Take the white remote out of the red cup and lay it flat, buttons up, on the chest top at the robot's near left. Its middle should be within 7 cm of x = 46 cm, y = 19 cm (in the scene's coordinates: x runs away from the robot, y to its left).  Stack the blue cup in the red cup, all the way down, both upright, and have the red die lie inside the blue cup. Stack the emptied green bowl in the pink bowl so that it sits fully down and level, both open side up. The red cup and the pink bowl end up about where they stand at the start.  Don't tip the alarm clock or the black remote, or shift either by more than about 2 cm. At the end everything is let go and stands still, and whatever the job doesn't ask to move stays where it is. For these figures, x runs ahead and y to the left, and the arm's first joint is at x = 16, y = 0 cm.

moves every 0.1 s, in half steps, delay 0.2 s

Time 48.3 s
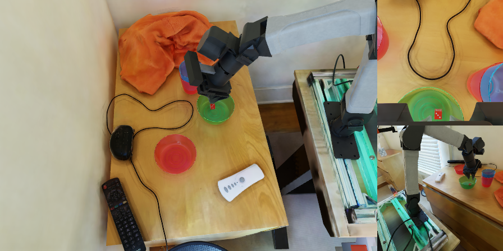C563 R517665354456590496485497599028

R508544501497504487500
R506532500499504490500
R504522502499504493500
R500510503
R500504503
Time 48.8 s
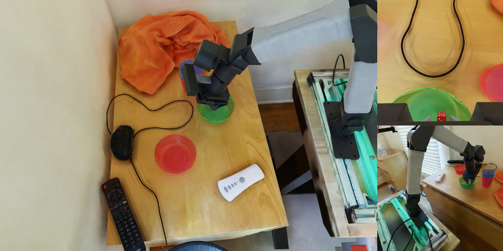C563 R519673354463593494484500599028

R498502504
R498502504
R498502504
R498502504
hold
R497498503
R497496503
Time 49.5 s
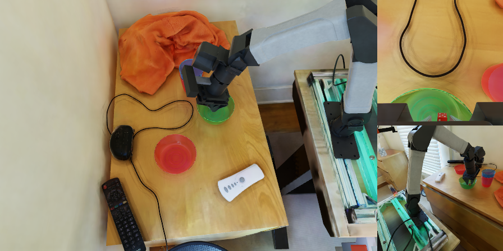C563 R520674354465593494485501599028

R496496501
R496496501
R496496501
R496496501
R496496501
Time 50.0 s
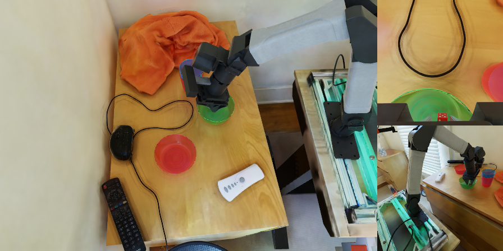C563 R520674354465593494486501599028

hold
hold
hold
hold
R500500500500500500472
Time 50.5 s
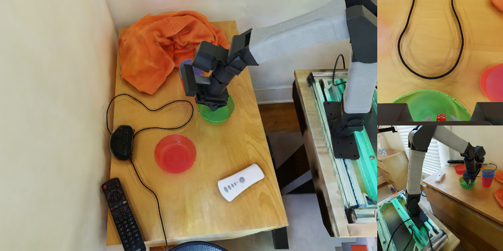C563 R519674354464593494486501599028

R500500500500500500472
R500500500500500500487
R500502500500500500490
R500502500500500500490
R500500500500500500490
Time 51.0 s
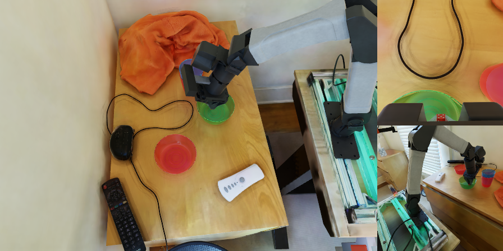C563 R519674354464593494486501599011

R494462502504500510490
R485424505506500522490
R481392506508500530490
R477364507509502537490
R478354517506508532490
R477354525504516523490
R463372543500528513490
R453390559498538507490
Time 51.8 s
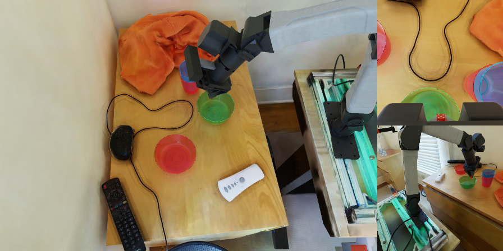C563 R515654355452588498488496599011

R440418584497550508490
R438454596494560508490
R450498586494558505490
R458522574495552507490
R474528552495540504490
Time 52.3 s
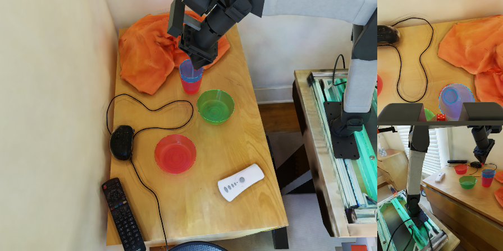C563 R504637367448585509513497599011

R480524538497528505490
R489506528498518507490
R494494521500512506490
R497494515501508504490
R497494515501506504490
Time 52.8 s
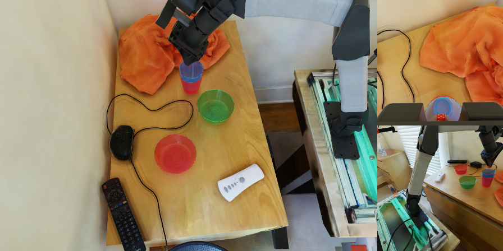C563 R499642374450585517532500595011

R499496514
R498496513
R499496511
R501498507
R500498503
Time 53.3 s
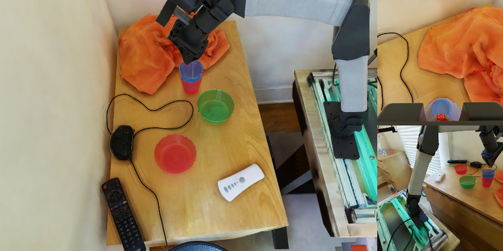C563 R499642375449584519534500594011

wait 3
R503508500499500498490
R504516499499500496490
R506540500496500490490
R507564499494500484490
R509590498493500480490
R509600498492498478490
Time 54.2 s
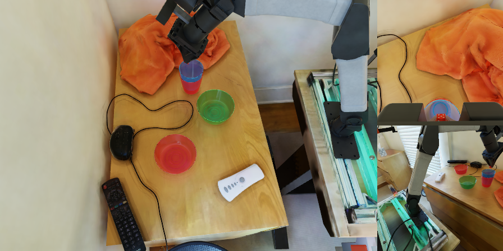C563 R498643376450584519535500594011

R513592497492500478490
R515586495493500480490
R515566495494498484490
R515550495494498487490
R512534495495500491490
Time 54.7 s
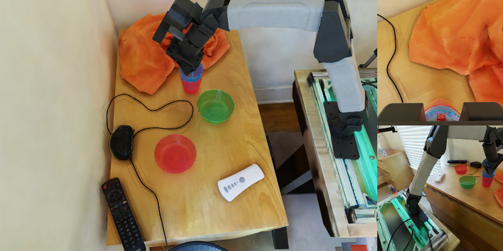C563 R499657376459590516535500594011

R512528495496498493490
R512524495496498493490
R510522494496498493490
R510522494496498493490
R510522494498498494490
R509520495498498494490
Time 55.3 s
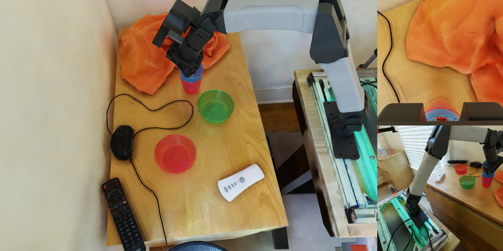C563 R499660376461591515535500594011

R509514495
R505508496
R506506498
R504506499
R504504499
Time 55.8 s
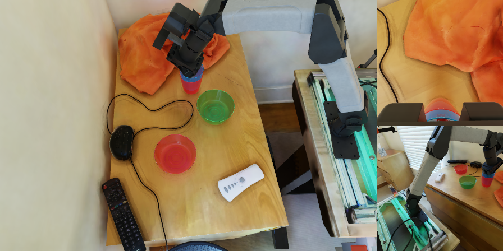C563 R500662376463592514535500594011

R503504500
R503504500
R503502500
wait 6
R502502499500500500514
R502502499500500500509
R502502499500500500508
R502502499500502500505
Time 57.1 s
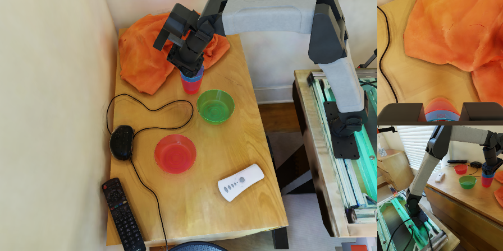C563 R500662376463592514534499594014

R502502499499502498505
R502502499500502500505
R497458500502502509505
R494416500506502519505
R494378500508502528505
R493340501513502536505
R496320498511500541500
R506324495508498540500
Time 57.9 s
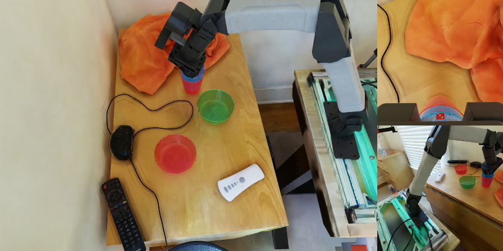C563 R501656375460590515534499594019

R542374475495488531500
R571424457481478521500
R579484448476474518500
R568518447474470519500
R549530452479474518510
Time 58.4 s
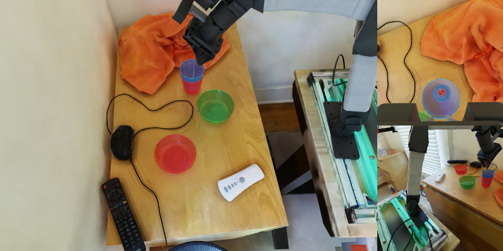C563 R512642371448585508529509595019

R531524460484478519510
R511498472491484521505
R500478482496488520500
R488480492497492515500
R485496497499496508500
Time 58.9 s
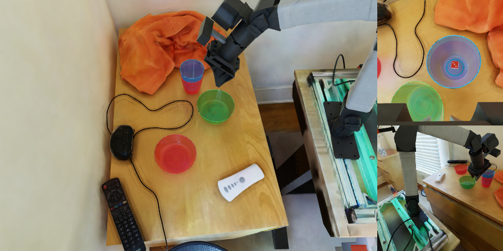C563 R523656364449585491519522596029

R484492500501498507500
R484490503501498507500
R484484503501498507500
R484482503502498509500
R483480504502500509500
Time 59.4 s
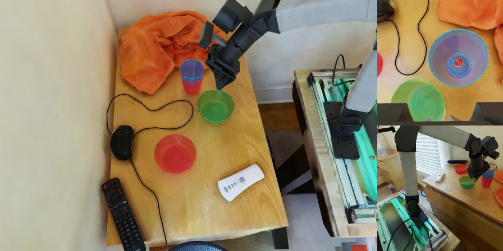C563 R523658363449585488517524596028

R483480504502500509500
R484480503502500509500
R485480505502500509500
R489482502501500507500
R491484502
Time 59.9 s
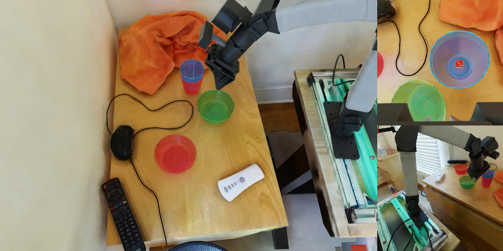C563 R523657363447584488516524596028

R493484504
R493484504
R493486504
R495488504
R497490503
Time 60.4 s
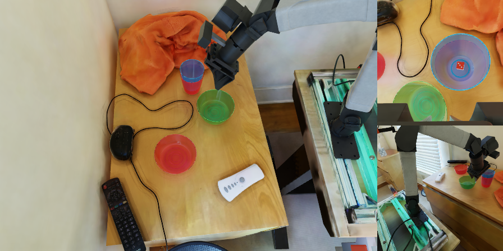C563 R522657363447584487515524596028

R498492501
R498492501
R500494500
hold
hold
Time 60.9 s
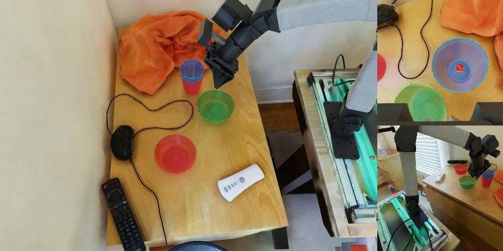C563 R521656364445583488515524596028

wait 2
R503510503499502496500
R505518506496504493500
R507532505495504488500
R510548502494502484500
R513562497491502481500
R518572493489502478500
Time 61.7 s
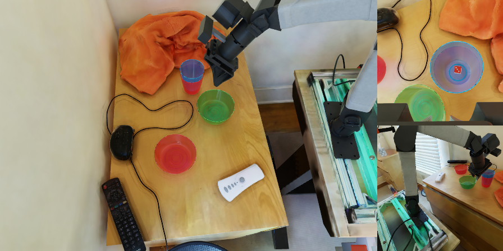C563 R521655365445582489515524596028

R518564493490500479500
R516554494493500482500
R513542494495500485500
R512534495495500488500
R512534495495500488500
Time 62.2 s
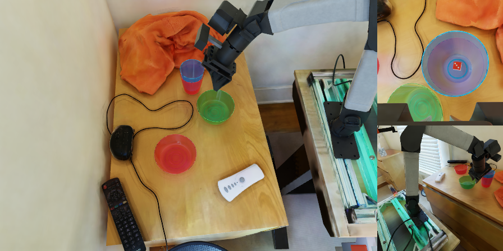C563 R521661364449585486517526595028

R512534495495500488500
R512534495495500488500
R512528495496500490500
R509516498498500494500
R504506499
R503504500
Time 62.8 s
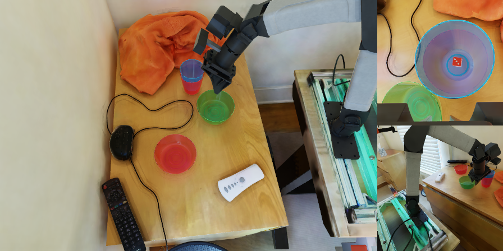C563 R522664364453587484518527595028

R503504500
hold
hold
hold
R501500502502500499472
R501500502502500499472
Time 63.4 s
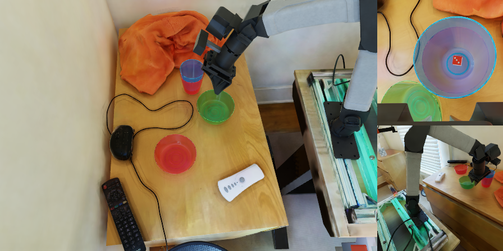C563 R523665364453587484518527595028

R500500500500500500487
hold
hold
hold
R494460502506500510500
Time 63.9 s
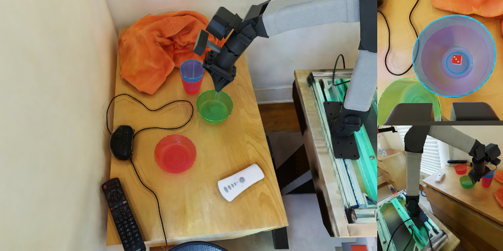C563 R523665364454587484519527595001

R488422505511500522500
R482394497515498527500
R475376487515496529500
R457414453506488513500
R436456420499480498500
R415472386495472491500
R407480374494472490500
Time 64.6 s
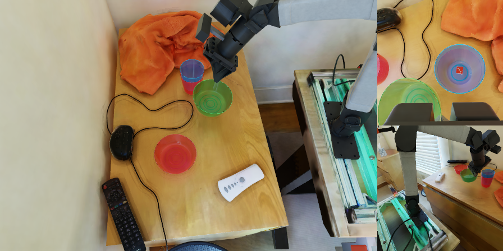C563 R517649360447584487511523597001

R405482375496472493500
R404478380497474497500
R418486396497478497500
R431498411497482497500
R455502439499488498500
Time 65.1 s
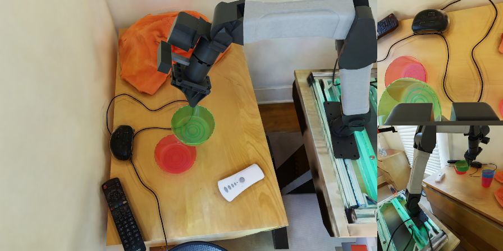C563 R498647334459587473491525596001

R468502457499492498500
R485496473
R488494484
R495496488
R498496489
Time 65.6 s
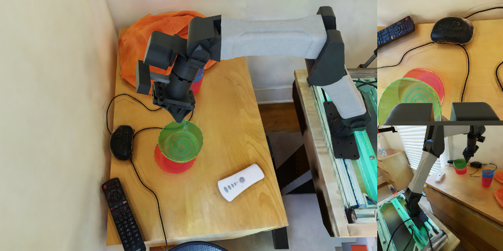C563 R492648327462588471486526596001

R498498489
R498498489
R498498489
R501500492
R500500494
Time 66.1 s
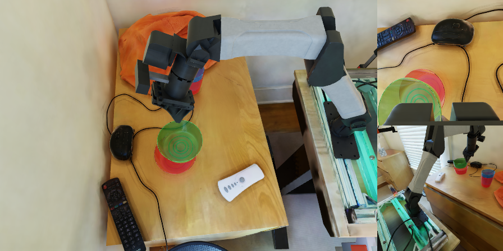C563 R492648326462588470486526595001

hold
hold
hold
R490502495501500507500
R479504491502498514500
R481514490503498513500
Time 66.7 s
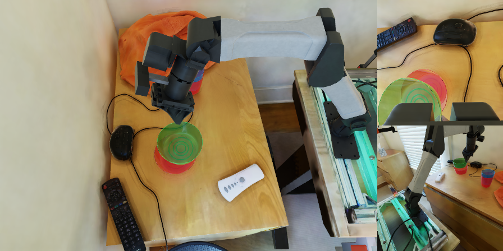C563 R491648326461587470486526595001

R494516490504498507500
R498516494503500503500
R500518497
R504526502502502496500
R510534502501500492500
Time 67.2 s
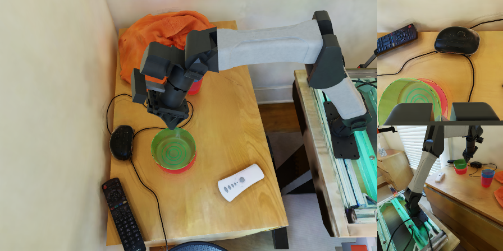C563 R486652324456585471483524596001

R511538501501500492500
R511544501501500489500
R511542501499500490500
R510538499501500492500
R510528499499500493500
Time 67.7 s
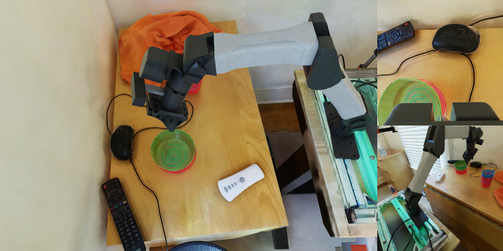C563 R487656324458586471484524596001

R510524499500500494500
R508522501
R508522501
R508522501
R508520501
R508518501
R506512500
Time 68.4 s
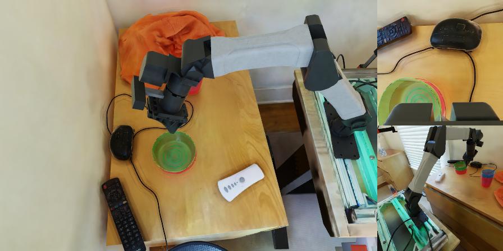C563 R487659324460587471484525596001

R501504502
R500500500
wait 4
R500498500500500500515
R500498500500500500515
R500498500500500500513
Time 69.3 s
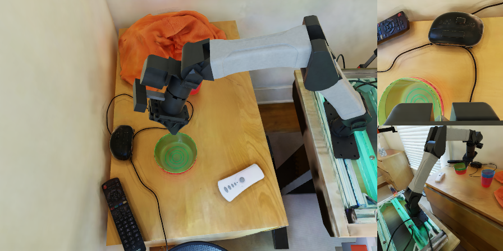C563 R488660324462588471485525596002

hold
hold
hold
hold
hold
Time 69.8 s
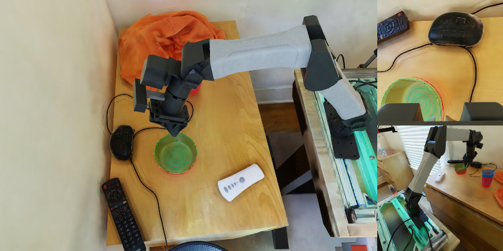C563 R488660324462588471485525596015

R497452500501500510500
R494406500500500521500
R493384495501500526500
R492366488501500531500
R492402448500498524500
R491450410496496514500
R497532405496498495500
R504592422497500481500
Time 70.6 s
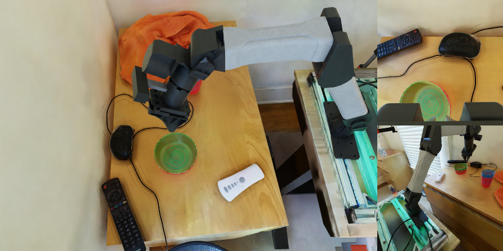C563 R486648320453583471481523596015

R510622465499504472500
R516634497501506467500
R515600514503506476500
R510560512501506486500
R505532512501504492500
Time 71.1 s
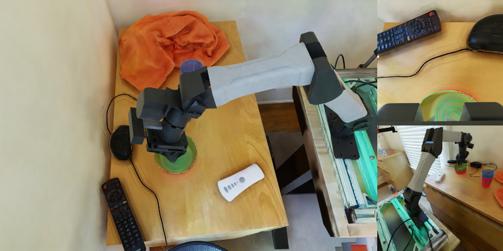C563 R488667305465588469481526595015

R504528510499504493500
R502522511500504494500
R501514510
R501516510
R501514510
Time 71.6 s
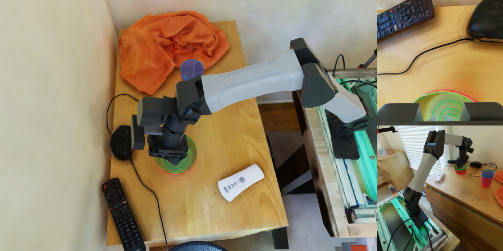C563 R488670306467589469482526595015

R501516510
R501516510
R501514510
R501514510
R501514510
R501514510
R501514507
R495468507501500507500
R490426506502500517500
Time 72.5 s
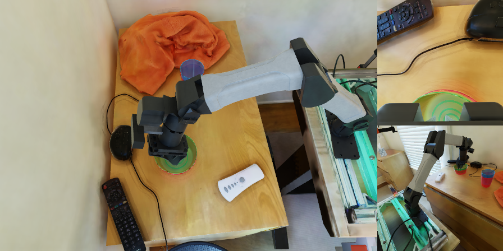C563 R488670306467589468483528595015

R487390506500500524500
R487354506499500533500
R501326507499500535500
R517312507498500531500
R555332511499500517500
R584360515500498503500
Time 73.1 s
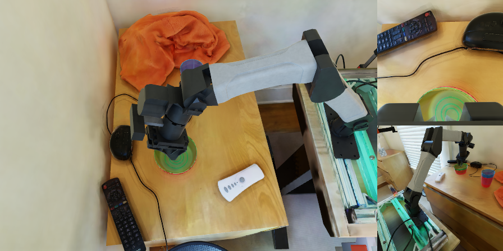C563 R488655307459586469482525595015

R587386515500498497500
R577404513500498497500
R555422508
R539432506500496506500
R525466505500496503500
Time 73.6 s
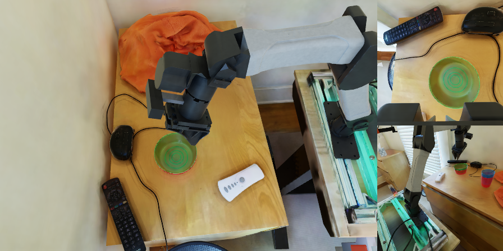C563 R503641309466589470485526595015

R513496502500496497500
R506494500
R506492500
R506486500
R506480500500496506500
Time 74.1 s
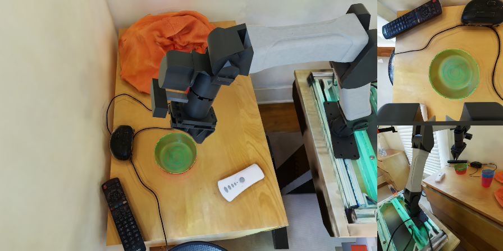C563 R505642310469591470486526595015

R506478500500496506500
R506478500500496506500
R504480499500496506500
R504480499
R504480499
R504480499
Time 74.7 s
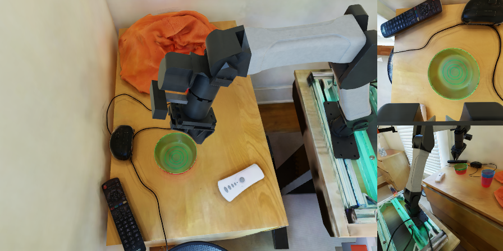C563 R505642310470591470485526595015

R504482499
R503488497
R502496499
hold
R502504499
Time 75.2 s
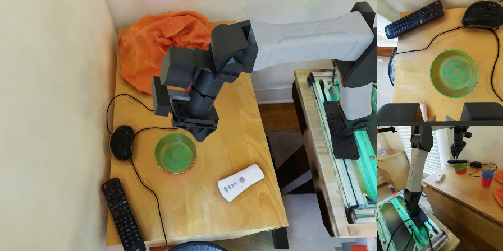C563 R505639310468590470484526595015

R500504500
hold
hold
hold
hold
hold
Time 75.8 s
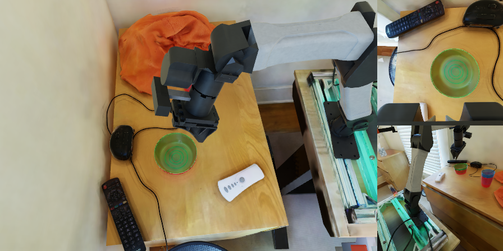C563 R506639310468590470484526595015

hold
hold
hold
hold
hold
